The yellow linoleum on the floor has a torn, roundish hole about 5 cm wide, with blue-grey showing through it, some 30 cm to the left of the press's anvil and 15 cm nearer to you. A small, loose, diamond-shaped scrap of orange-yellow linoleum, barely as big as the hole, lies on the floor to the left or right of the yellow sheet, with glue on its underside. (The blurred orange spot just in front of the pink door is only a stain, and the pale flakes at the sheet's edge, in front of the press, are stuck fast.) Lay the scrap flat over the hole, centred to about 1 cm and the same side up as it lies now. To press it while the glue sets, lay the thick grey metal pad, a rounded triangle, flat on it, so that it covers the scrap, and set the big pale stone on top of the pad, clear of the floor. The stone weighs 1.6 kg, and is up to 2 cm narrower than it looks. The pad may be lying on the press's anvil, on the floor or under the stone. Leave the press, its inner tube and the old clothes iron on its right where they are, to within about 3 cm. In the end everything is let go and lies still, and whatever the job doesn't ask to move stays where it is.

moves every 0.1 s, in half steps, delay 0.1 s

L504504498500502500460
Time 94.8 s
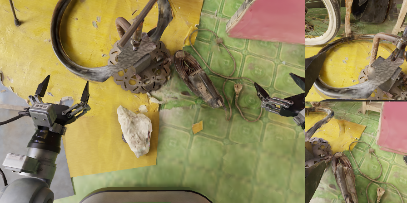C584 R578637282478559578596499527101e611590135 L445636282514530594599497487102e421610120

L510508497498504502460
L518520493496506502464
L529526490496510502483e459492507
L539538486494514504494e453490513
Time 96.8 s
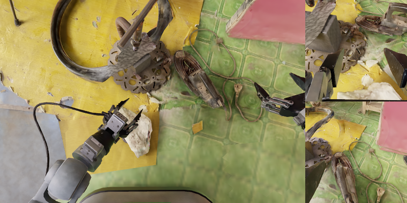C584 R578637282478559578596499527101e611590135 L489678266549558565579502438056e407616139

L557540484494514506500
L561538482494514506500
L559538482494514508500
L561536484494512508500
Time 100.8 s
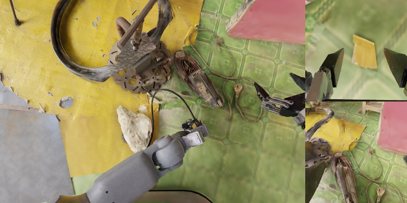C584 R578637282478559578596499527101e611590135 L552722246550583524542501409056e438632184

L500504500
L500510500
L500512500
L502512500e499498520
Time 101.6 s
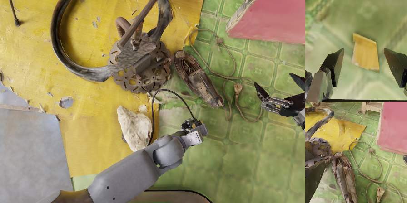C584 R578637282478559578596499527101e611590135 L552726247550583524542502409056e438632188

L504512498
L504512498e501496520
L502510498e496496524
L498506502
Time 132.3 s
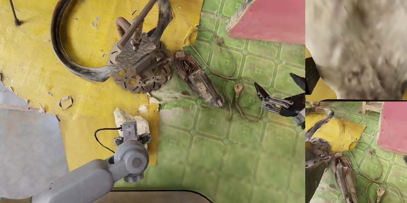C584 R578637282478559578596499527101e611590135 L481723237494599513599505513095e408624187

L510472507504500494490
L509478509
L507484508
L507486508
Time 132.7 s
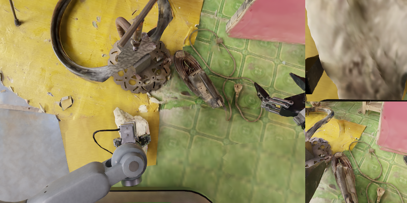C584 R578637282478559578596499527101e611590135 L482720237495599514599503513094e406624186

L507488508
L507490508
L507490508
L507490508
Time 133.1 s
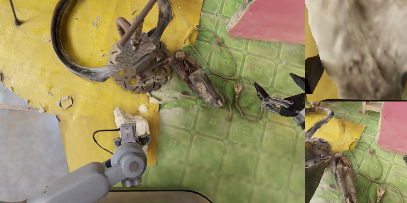C584 R578637282478559578596499527101e611590135 L482719237495599514599503513094e405623186

L506492506
L504496504
L504498504
L504498504
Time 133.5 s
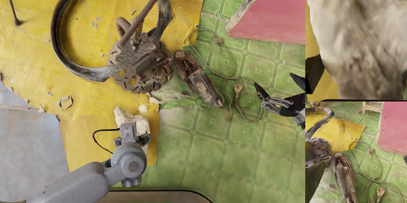C584 R578637282478559578596499527101e611590135 L482719238496599514599502513093e405623186

L502498502
L502502502
L502506500
L500512496
L501516492
L499520490
L497520490
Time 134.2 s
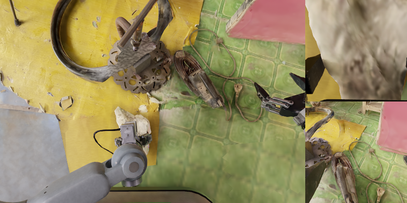C584 R578637282478559578596499527101e611590135 L483720238497599515599501513093e406624185

L495516490
L493512492
L493512492
L493512492
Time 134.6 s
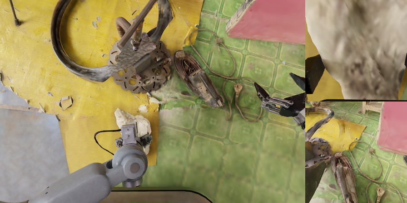C584 R578637282478559578596499527101e611590135 L484721237497599515599501513093e406624185

L493512492498498502514
L493512492498498502508
L493512492498500502507
L491512487
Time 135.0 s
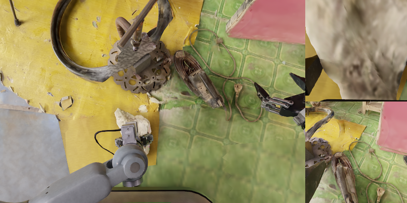C584 R578637282478559578596499527101e611590135 L484721238498599516599500514099e406624185

L491510491494500504500
L492508498492500501500
L497502510488500499500
L495500514486498499500
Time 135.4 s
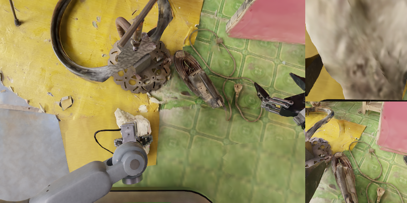C584 R578637282478559578596499527101e611590135 L483722236497599511599502513100e407624186

L495500516488498499500
L495502510490500499500
L496502506
L494502504
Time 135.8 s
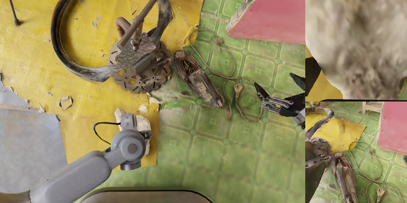C584 R578637282478559578596499527101e611590135 L483722239498600503599501513100e408624189

L494502500
L496502500
L496502500
L494502500
L496502500
L496502500
L496502500
hold
L496502502
L498504502
L498506504
L498506506
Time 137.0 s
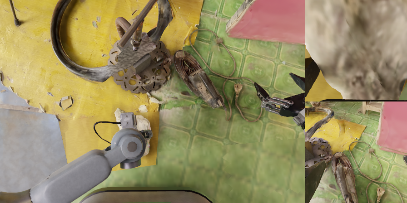C584 R578637282478559578596499527101e611590135 L483723239498600502599501513101e408624190

L496506506
L496506506e495494514
L496506506e493494516
L496506508
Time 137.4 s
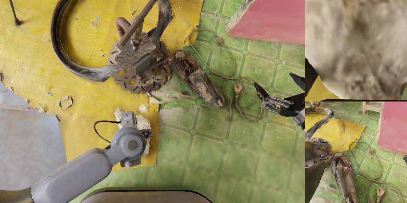C584 R578637282478559578596499527101e611590135 L483724239498600502599501513102e408624191

L496506506
L494506506
L494506506
L494506506
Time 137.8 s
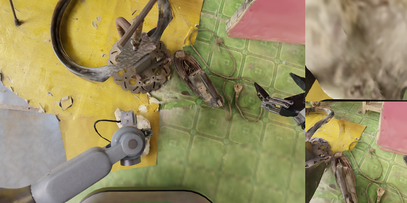C584 R578637282478559578596499527101e611590135 L483725240499600502599501513102e408624192

L494506506
L500500500
hold
hold
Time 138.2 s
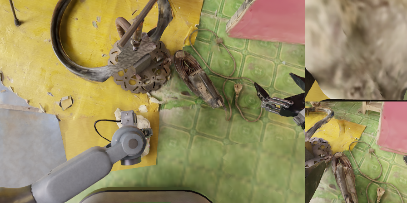C584 R578637282478559578596499527101e611590135 L483725240498600502599501513102e409624193

hold
hold
L500500500500500500460
L500500500500500498460
L500500500500500498460
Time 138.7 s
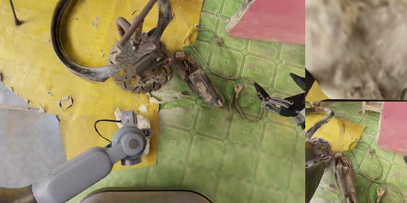C584 R578637282478559578596499527101e611590135 L483725240498600502599501513102e409624192

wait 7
L500498500
L500496500
L500494502
L500492502
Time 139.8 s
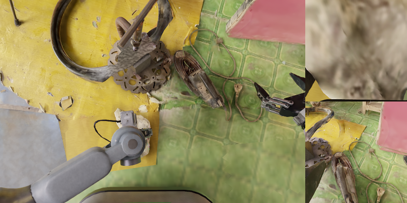C584 R578637282478559578596499527101e611590135 L483725240499600502599501513102e408624192

L500490500
L504488502e493494514
L510484503e495494518
L512482505
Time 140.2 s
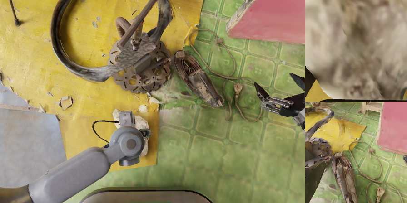C584 R578637282478559578596499527101e611590135 L481724239497600502599502514102e407623193

L516480507
L519478509
L519478509
L519480509
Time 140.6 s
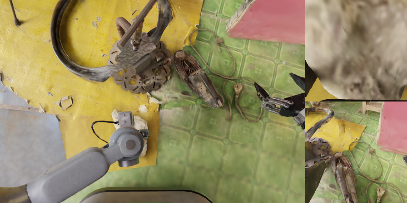C584 R578637282478559578596499527101e611590135 L480723239497600501599503514101e406622194

L519484511
L519484511
L519486511
L519486511
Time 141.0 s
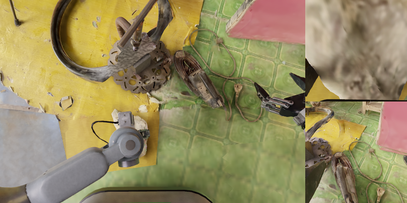C584 R578637282478559578596499527101e611590135 L480723239497600501599503513101e406622194

L515488509
L512492505
L508496501
hold
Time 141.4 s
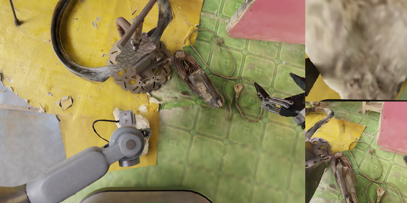C584 R578637282478559578596499527101e611590135 L482721240498600502599501513100e406622194

hold
hold
hold
hold
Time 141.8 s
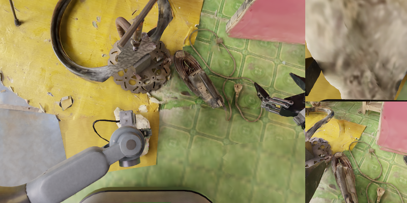C584 R578637282478559578596499527101e611590135 L483721240499600502599501513099e406622194

hold
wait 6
L500502500
hold
L500504500500500502514
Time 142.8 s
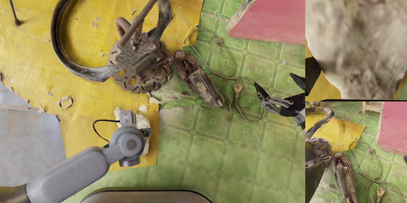C584 R578637282478559578596499527101e611590135 L483721240499600502599501513099e406622194

L500504500
L500504500
L496508498e493494512
L496512498e495494514
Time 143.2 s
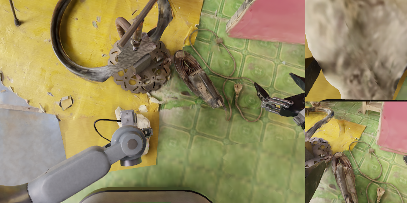C584 R578637282478559578596499527101e611590135 L483721241498600503599501513101e407622195

L496514498
L496516496
L496518496
L496518496
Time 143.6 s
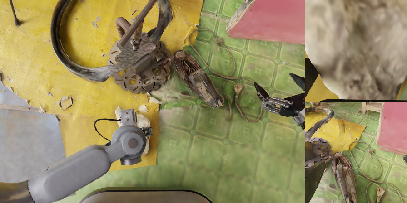C584 R578637282478559578596499527101e611590135 L483723241498600503599501513102e407622196

L496518496
L498516496
L498518496
L500500500
L500500500
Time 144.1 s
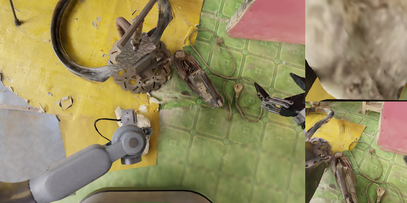C584 R578637282478559578596499527101e611590135 L483723241498600503599502513102e407622197

hold
L500500500
L498500498
hold
L498500500500500500460
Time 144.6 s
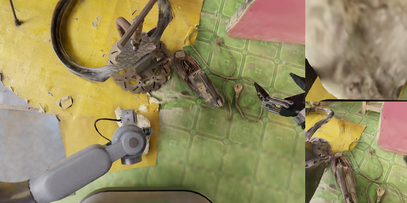C584 R578637282478559578596499527101e611590135 L483723241498600502599502513102e407622197

L498500500500500500460
L498500498500500500460
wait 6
L498498500
hold
L498494500
L496492500e487490511
